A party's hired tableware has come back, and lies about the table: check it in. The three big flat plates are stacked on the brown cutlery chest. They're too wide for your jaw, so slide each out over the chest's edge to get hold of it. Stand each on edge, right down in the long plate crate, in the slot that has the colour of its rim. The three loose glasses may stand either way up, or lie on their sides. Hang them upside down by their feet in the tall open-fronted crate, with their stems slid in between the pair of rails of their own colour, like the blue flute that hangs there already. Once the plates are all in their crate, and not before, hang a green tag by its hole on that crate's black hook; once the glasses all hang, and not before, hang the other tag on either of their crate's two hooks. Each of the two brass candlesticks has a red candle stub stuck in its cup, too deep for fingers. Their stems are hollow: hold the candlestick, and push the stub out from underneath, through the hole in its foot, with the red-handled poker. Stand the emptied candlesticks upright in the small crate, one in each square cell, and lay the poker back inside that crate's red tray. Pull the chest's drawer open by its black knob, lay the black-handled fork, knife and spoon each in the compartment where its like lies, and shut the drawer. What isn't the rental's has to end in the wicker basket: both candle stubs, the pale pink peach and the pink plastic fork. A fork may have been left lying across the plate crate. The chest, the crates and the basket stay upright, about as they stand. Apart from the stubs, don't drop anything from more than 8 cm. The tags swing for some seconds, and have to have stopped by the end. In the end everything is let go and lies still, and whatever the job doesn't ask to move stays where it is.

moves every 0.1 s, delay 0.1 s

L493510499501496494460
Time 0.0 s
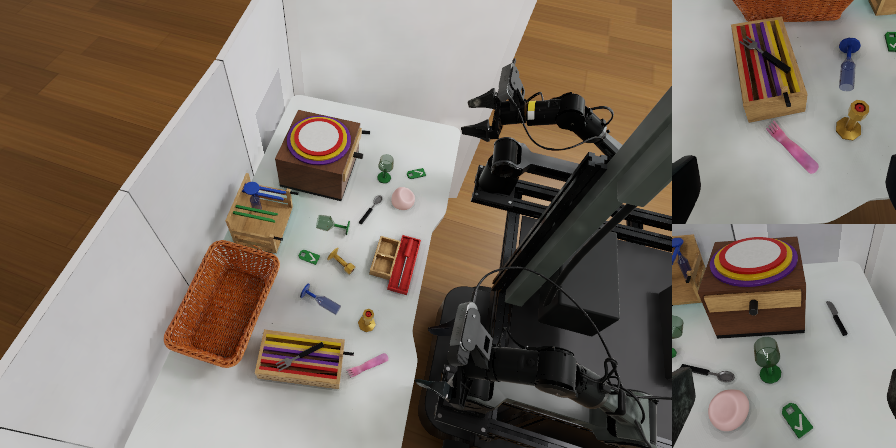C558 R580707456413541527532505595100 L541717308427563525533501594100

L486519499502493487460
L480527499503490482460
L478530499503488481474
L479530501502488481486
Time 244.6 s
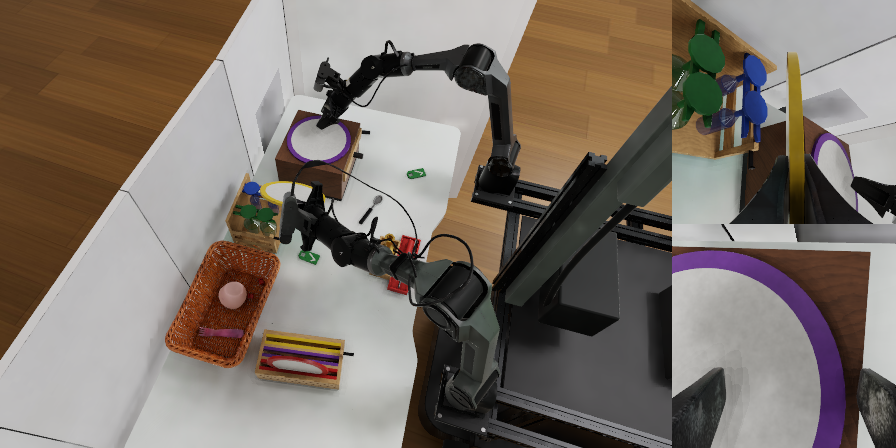C558 R487739485440580495515517597068 L472719397445541573517420557006

R500505498 L497489465487496507495
R500505498 L497490460485495507495
R501505498 L498492464486496506495
R501504498 L498492461485496506495
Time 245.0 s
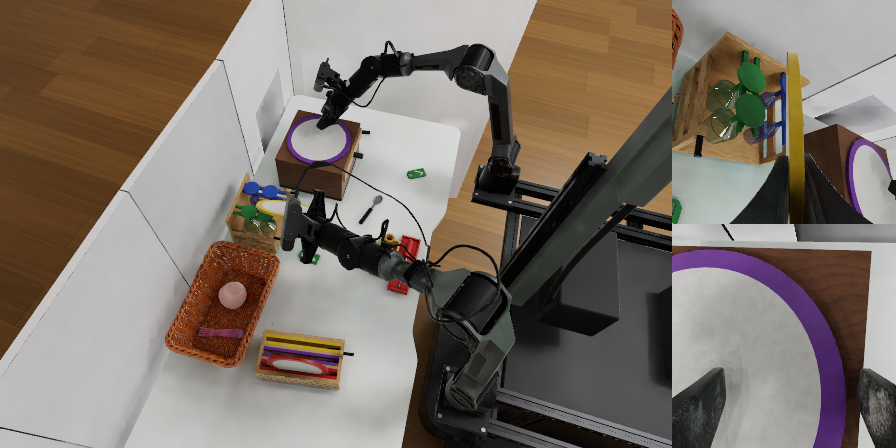C558 R487740484440580495515517597068 L472716386439548563519431570006

R500502499 L500494459484496505495
L500495461486497504495
L502496459485497503495
L503497457485497502495
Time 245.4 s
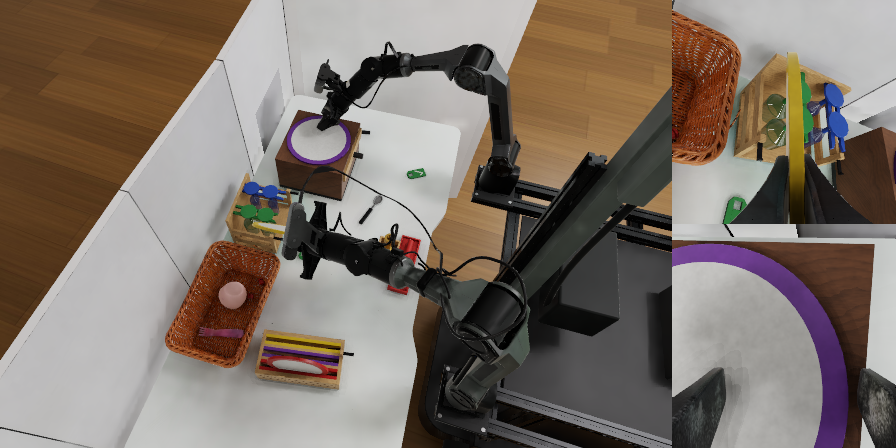C558 R487740484441580495515518597068 L472715374435555552519446582006

L504498458486497502495
L505500457485498501495
L507502456485498501495
L508503457484498501495
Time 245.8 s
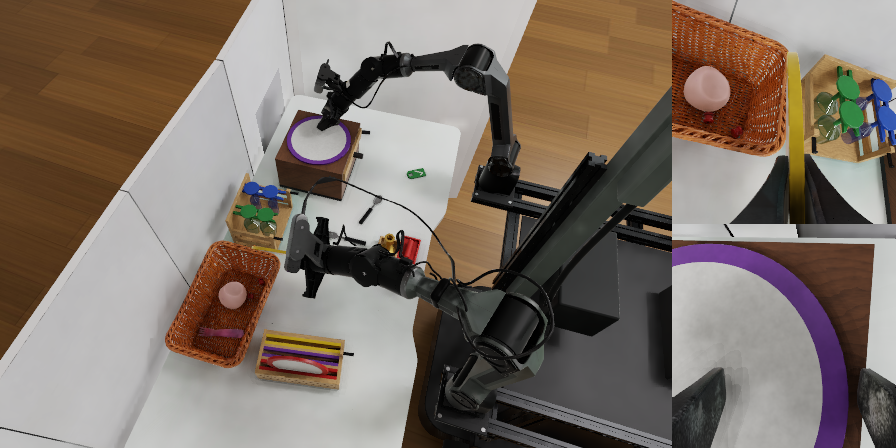C558 R487740484441580495515518597068 L474715360433563540517461590006

L508507457485498500495
L508510456484498499495
L507512457484499499495
L508513460485499498495
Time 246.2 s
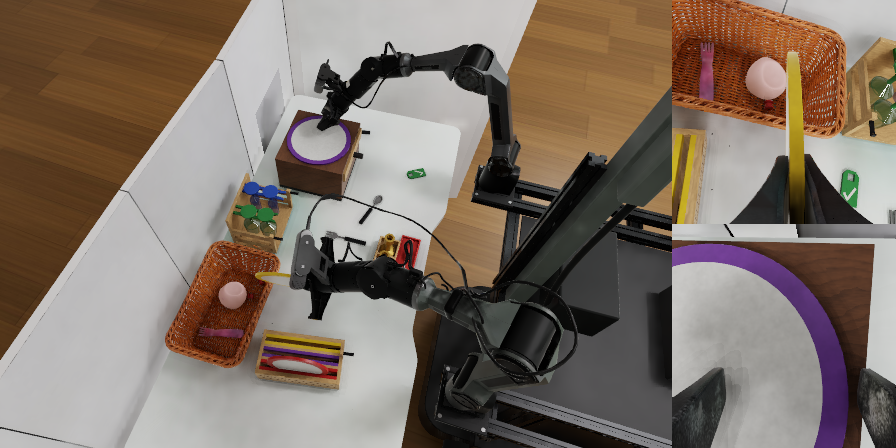C558 R487740484441580495515518597068 L477717347433570527514476596006

L507513464487500498495
L506511470489500498495
L505509475491501499495
L503506484494500500495
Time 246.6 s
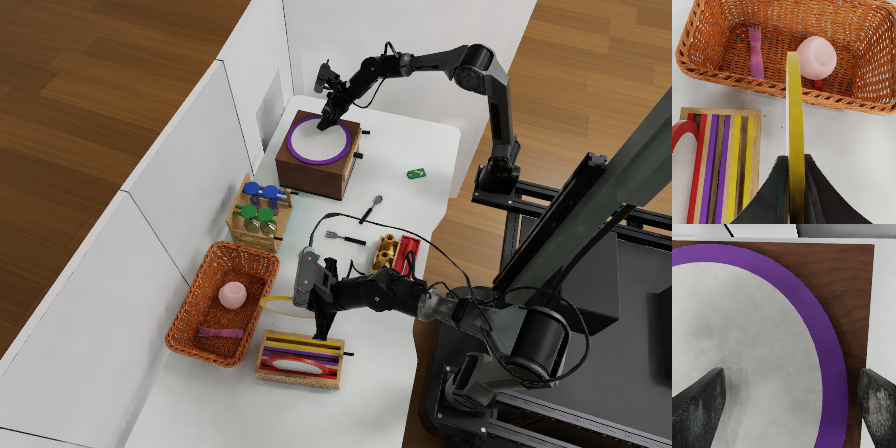C558 R487740484441580495515518597068 L479721336436575516512489599006

L503505486495500500495
L503504487496500500495
L503503487496500500495
L502503488496500500495
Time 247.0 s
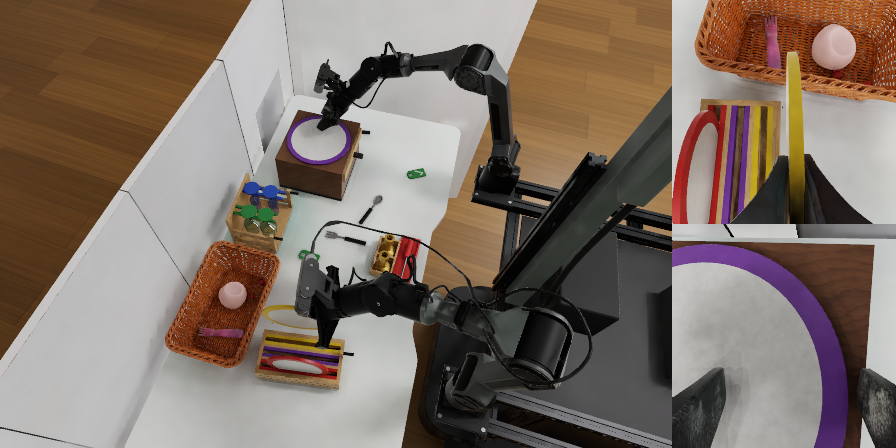C558 R487740484441580495515517597068 L480723332436576512512494599006

L502503489496501500495
L502504489496501500495
L502504488496500500495
L502503491
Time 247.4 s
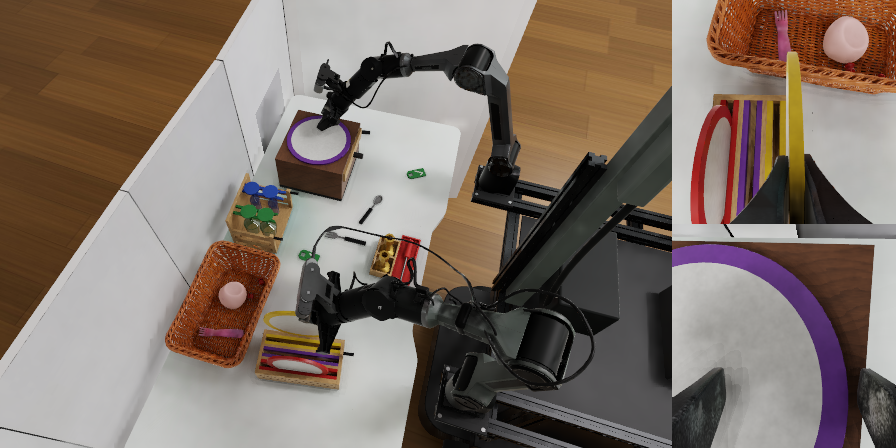C558 R487740484441580495515517597068 L481724329437577510512497599006

L501501493
L501500495
L500499496
L500500497
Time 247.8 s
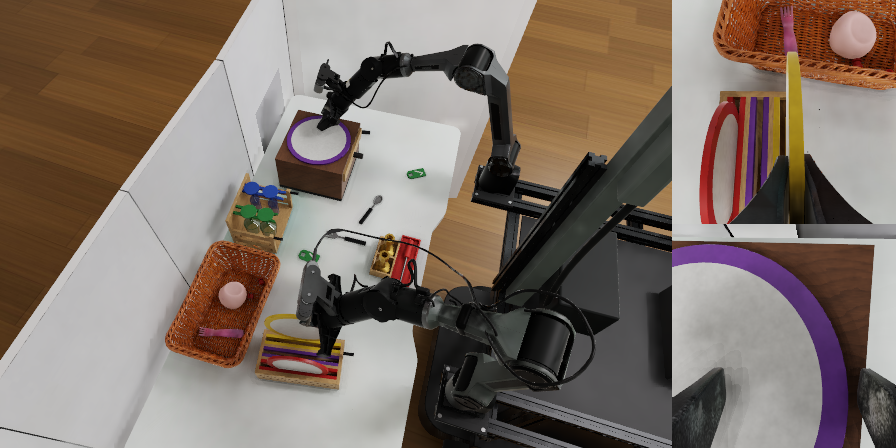C558 R487740484441580495515517597068 L481725328437577508512499599006

L500500497
L500500497
L500499499
hold
hold
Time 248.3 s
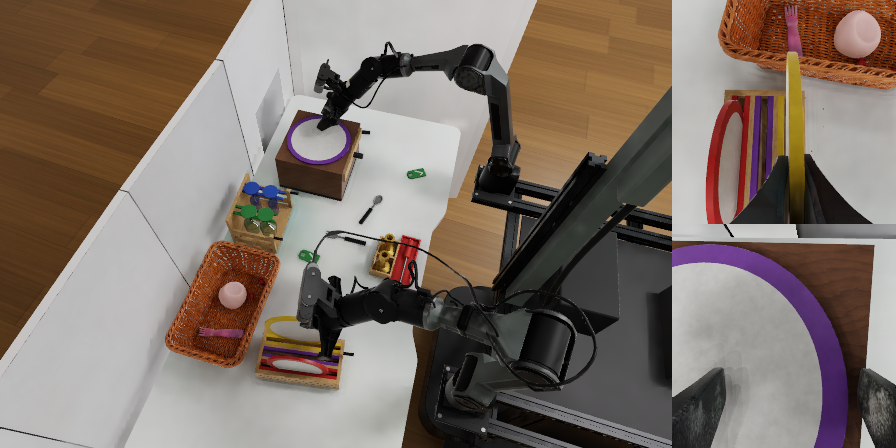C558 R487740484441580495515517597068 L482725327437577508512500599006

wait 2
R499500495501499500500 L499501501
R498499490 L499503500
R498500486 L499505500
R498500483 L499506500
R500500481 L499508500
R501500478 L499510500
